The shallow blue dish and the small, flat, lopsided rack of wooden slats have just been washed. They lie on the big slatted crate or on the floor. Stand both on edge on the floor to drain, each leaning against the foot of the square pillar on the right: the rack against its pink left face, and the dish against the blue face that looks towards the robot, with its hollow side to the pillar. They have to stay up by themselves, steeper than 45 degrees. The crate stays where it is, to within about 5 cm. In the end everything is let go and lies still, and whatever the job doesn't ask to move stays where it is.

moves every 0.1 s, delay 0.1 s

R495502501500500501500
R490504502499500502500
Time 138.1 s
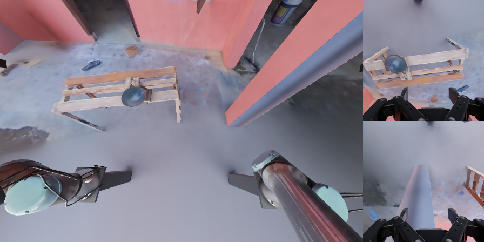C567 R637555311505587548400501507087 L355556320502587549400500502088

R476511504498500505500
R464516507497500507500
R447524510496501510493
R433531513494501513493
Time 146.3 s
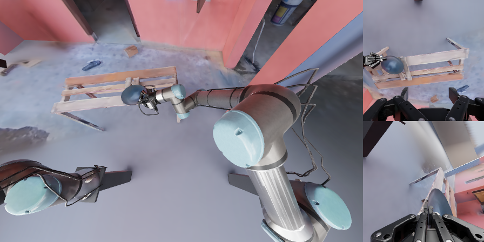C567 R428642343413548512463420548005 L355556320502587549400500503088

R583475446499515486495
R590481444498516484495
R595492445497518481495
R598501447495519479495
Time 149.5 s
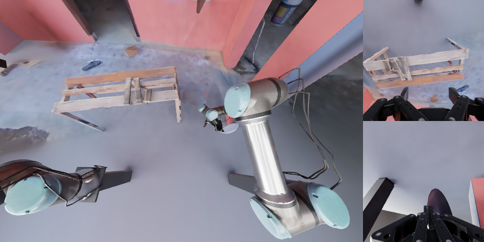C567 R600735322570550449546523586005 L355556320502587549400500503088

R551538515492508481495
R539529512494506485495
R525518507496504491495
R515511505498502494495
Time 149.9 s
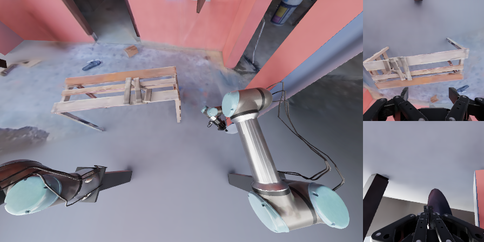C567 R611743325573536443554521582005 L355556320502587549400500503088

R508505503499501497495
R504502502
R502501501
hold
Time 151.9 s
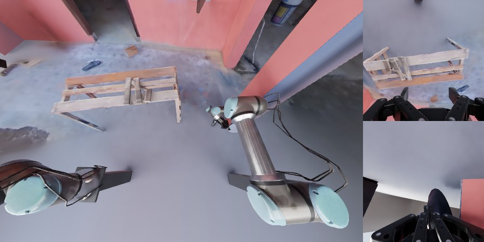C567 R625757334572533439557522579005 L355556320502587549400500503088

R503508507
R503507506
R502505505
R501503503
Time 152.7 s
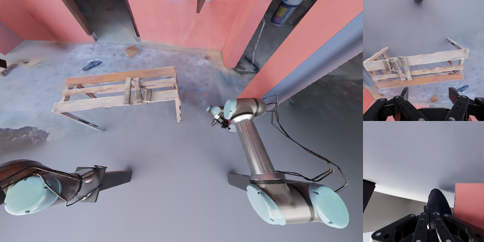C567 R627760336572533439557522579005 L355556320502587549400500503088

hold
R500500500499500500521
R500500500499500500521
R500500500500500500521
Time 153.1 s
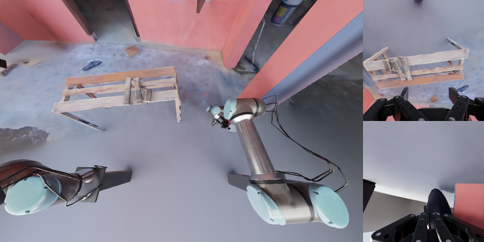C567 R627760336572533438557523579005 L355556320502587549400500503088

R500500500500500500521
R500500500500500500509
hold
hold
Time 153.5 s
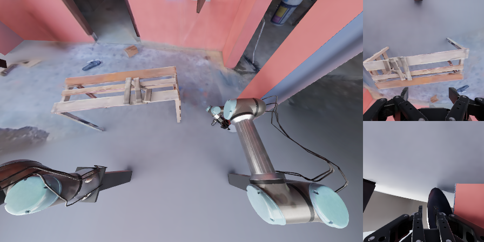C567 R627760336572533438557523579026 L355556320502587549400500503088

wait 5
R496498503
R492496506
R484492513
R477489519
R470483518
R464478515
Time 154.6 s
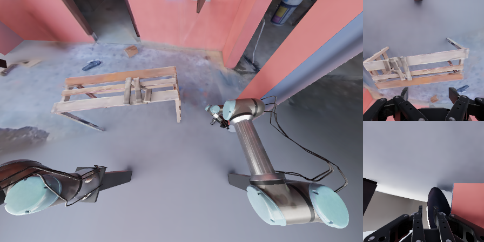C567 R624758339572533438557523579026 L355556320502587549400500503088

R456468508501501500500
R449459502
R440450499508502503500
R433444494513503505500
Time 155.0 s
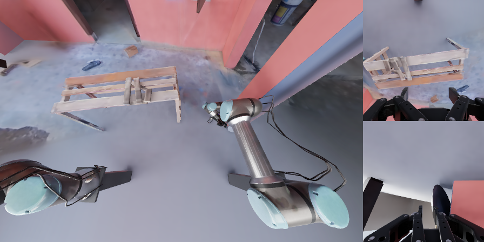C567 R614752341571533438558523578026 L355556320502587549400500503088

R425439492520505507506
R420436491525506509506
R417433489528506511509
R415431488530506512509
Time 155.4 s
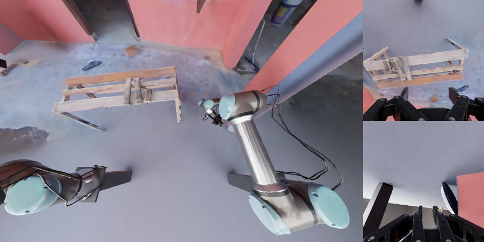C567 R594736339566547442560513579031 L355556320502587549400500503088

R415430486531506513507
R415429485531506513506
R414429485532506514507
R414428485532506514507
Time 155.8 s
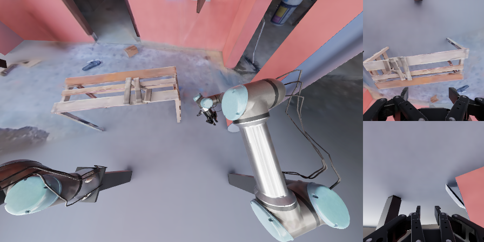C567 R574719336558567454563499577038 L355556320502587549400500503088

R414428488532506515507
R413428490531506515507
R413429493530506515507
R412429495530506516506
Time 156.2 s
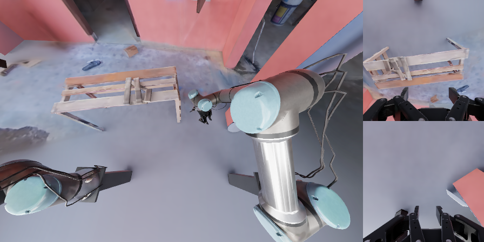C567 R555705334549582469567487573043 L355556320502587549400500503088

R411430498528507516507
R410430500527507516506
R409431503525507516507
R408432506524508516506
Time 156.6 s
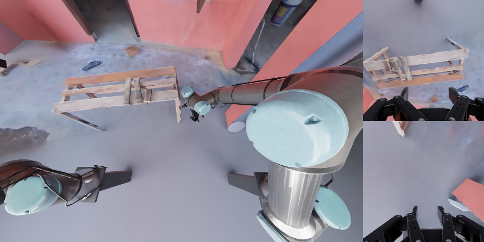C567 R534688334537592488573479565049 L355556320502587549400500503088

R408433508523508516506
R406433511523508516506
R406434513522508516506
R405435514521508516506
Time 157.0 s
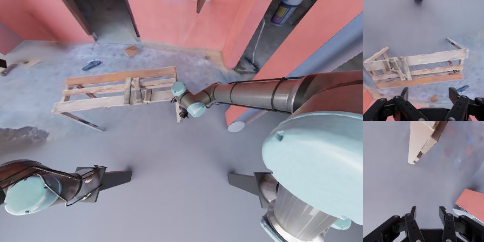C567 R512673336525597505580477556055 L355556320502587549400500503088

R404437516520508516506
R403439518520508516506
R402442521520508516500
R401446523520508516500
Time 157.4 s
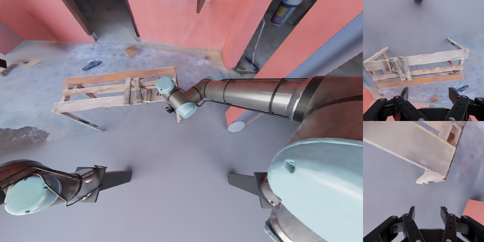C567 R486656341512597522587479545062 L355556320502587549400500503088

R400452525519508516500
R399456528519508517500
R397463531519508517500
R396468533520507518500
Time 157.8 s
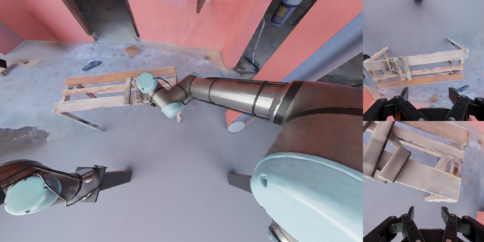C567 R463645348501593538592484536063 L355556320502587549400500503088

R397476534519507518500
R399483535519507518500
R409489533517506516500
R419493530515506515500
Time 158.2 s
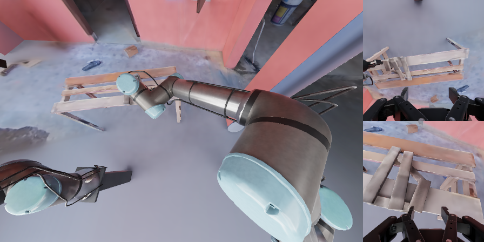C567 R441640356492586551595491530063 L355556320502587549400500503088

R437496523512505512500
R452497517509504509500
R469498511506502506500
R482498506504501503500
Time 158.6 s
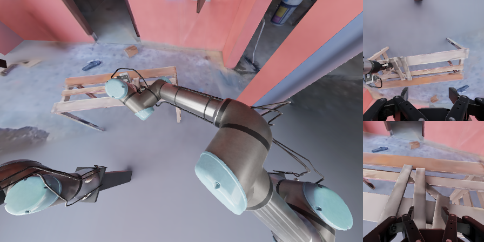C567 R425639363486579560597498525063 L355556320502587549400500503088

R490499503
R495499501
R497499501
hold
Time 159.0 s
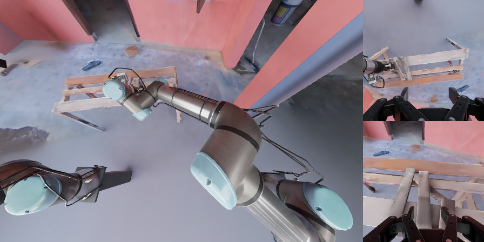C567 R421639364485577562597499525063 L355556320502587549400500503088

hold
hold
hold
hold
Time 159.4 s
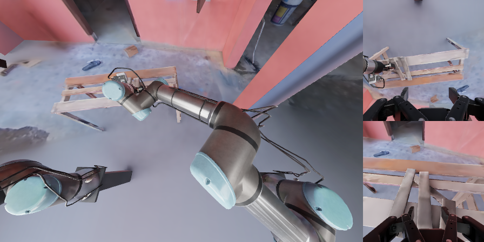C567 R421638364485577562597499524063 L355556320502587549400500503088

hold
R500505501
R498509503
R496519507501500500500
R493527511502500499500
R492530513
R492531515
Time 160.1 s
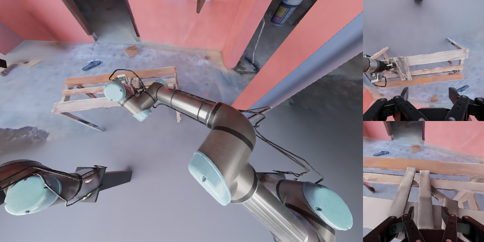C567 R420643365485576563597499524063 L355556320502587549400500503088

R493528516502499499500
R494526517
R496523517
R497521517
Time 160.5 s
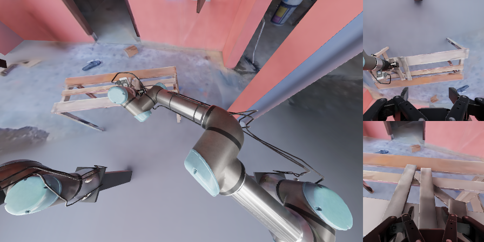C567 R418649369485576564597498525063 L355556320502587549400500503088

R498516514
R498513512
R499508508500500500460
R500505505500500500460
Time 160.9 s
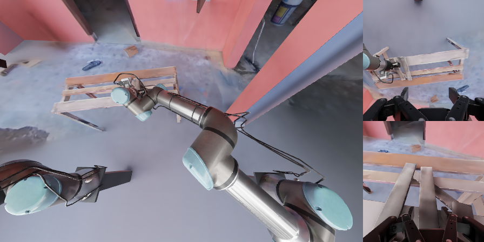C567 R417654372485575564597497525063 L355556320502587549400500503088

R500503503500500500460
R501502502
R501501501500500500460
R501501501500500500460
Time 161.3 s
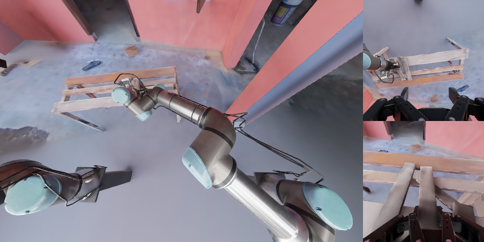C567 R417654373485575564597498525043 L355556320502587549400500503088

R501501501500500500460
R501501501500500500460
hold
hold
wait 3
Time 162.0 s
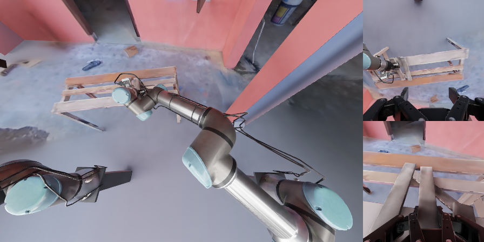C567 R417654373485575565597498525043 L355556320502587549400500503088

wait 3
R501495499
R502490498
R506477497
R509465495
R523458496500500498490
R537456497500500497490
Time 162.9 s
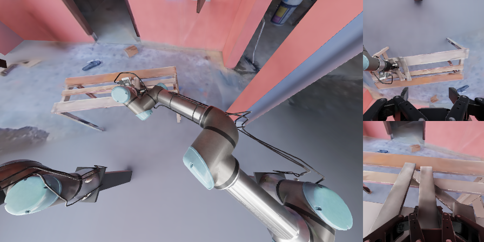C567 R419651372486575564597497525043 L355556320502587549400500503088

R558458498500501494490
R575459500501501492490
R589460500501501490490
R598462501501501490490
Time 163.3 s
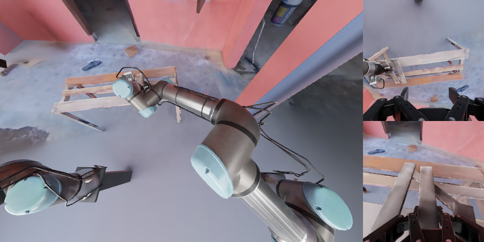C567 R431642372489576564597493525043 L355556320502587549400500503088

R603465501502501489490
R606468500502501490490
R608471500502501490490
R609474499502501490490
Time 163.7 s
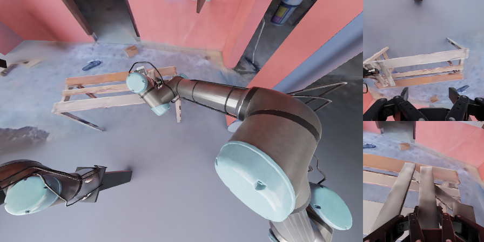C567 R455634372497576565596484524043 L355556320502587549400500503088

R609478499502501490490
R610482499502501489490
R610489500502501489490
R610495500502501488490
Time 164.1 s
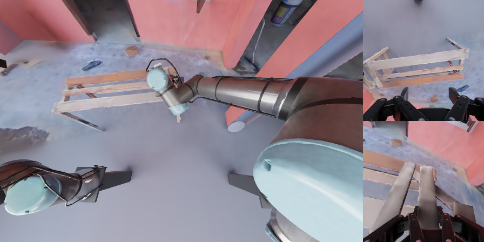C567 R482630372504576565594475523043 L355556320502587549400500503088

R610503501502501487490
R609509501502502486490
R607520501502502485490
R605528501502502484490
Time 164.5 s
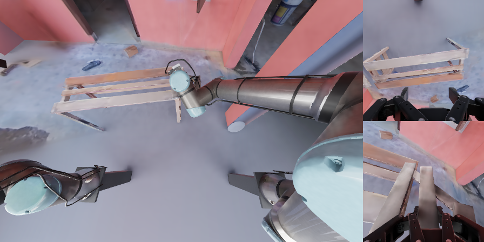C567 R508631372513574566591465522043 L355556320502587549400500503088

R600540501502502482490
R596548501502502481490
R590558501502503481490
R586566500501503480490
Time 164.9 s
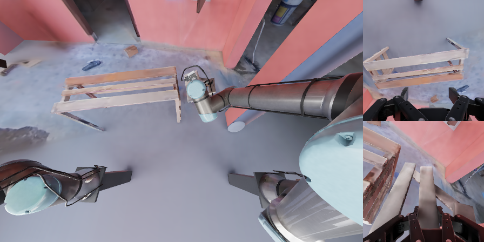C567 R533640372524570567585452520043 L355556320502587549400500503088

R580573500502503480490
R576577500502503480490
R572581500502503480490
R569584499502503480490
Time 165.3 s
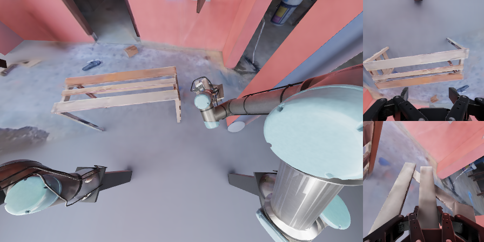C567 R555660372539563567575436517043 L355556320502587549400500503088

R566586499502503480490
R564588499502503480490
R562589500502503481490
R561590500502503481490
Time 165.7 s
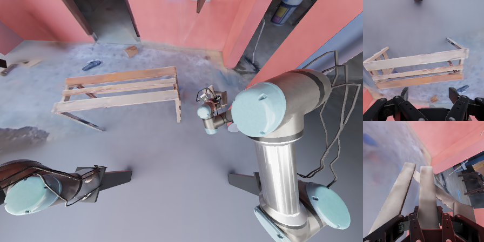C567 R571681372550555567564424514043 L355556320502587549400500503088

R560591500502504482490
R559592500501504482490
R559592499501504483490
R559592499500504483490
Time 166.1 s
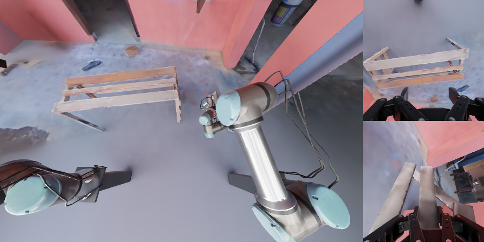C567 R585703372560546565552415512043 L355556320502587549400500503088

R558590499499504484490
R557588499499504484490
R551579499499504486490
R546570500499503488490
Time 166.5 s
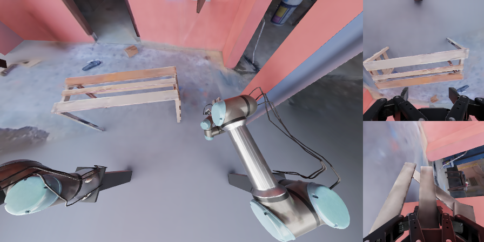C567 R599725372568538563540409512043 L355556320502587549400500503088

R535554500499503491490
R527541500499502493490
R517526500500502496490
R510515500
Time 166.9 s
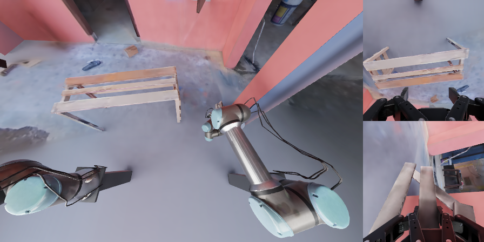C567 R607737371571534561534407512043 L355556320502587549400500503088

R505507501
R502503501
hold
hold
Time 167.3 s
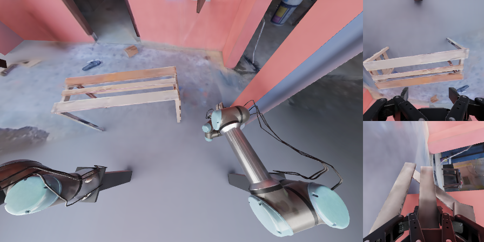C567 R609740371573533561533406511043 L355556320502587549400500503088

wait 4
R503503501
R507508502499499500490
R516517503
R523525504
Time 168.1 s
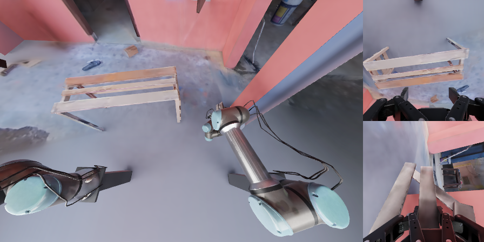C567 R610741372572533561533406511043 L355556320502587549400500503088

R526528505499498499490
R526528504
R521523503
R516518502
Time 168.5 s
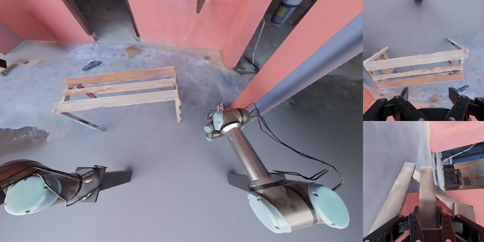C567 R615746373572533561532406512043 L355556320502587549400500503088

R512514501
R509511500
R507509500
R507508500
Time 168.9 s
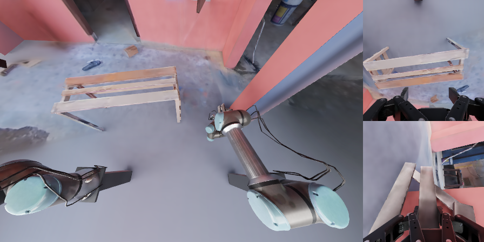C567 R618750373572533562532406513043 L355556320502587549400500503088

R505506500
R503504500
R502503500
R501502500
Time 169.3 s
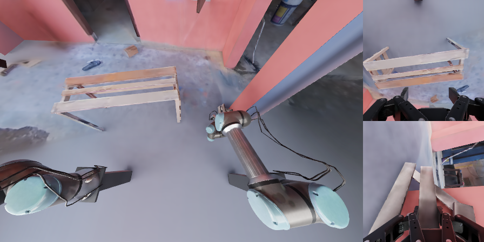C567 R620751373572533562532406513043 L355556320502587549400500503088

hold
hold
R501501500500500500521
R500500500500500500521
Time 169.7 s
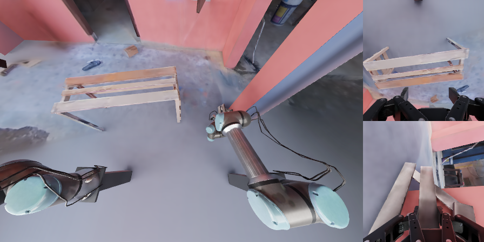C567 R620752373572533562532406513043 L355556320502587549400500503088

R500500500500500500521
R500500500500500500521
R500500500500500500516
hold
